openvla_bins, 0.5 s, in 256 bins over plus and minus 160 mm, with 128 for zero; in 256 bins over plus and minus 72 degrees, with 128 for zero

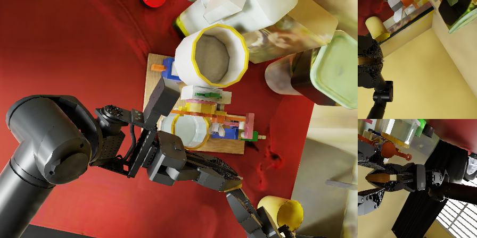R 92 133 721, -55 -67 -50, 16 50 -85, 34. L 101 109 711, 89 31 32, 14 49 -86, 8. Camera 868, 37 -1 -93

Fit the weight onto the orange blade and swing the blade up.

125 125 126 128 128 128 96 128 128 128 128 128 128 0
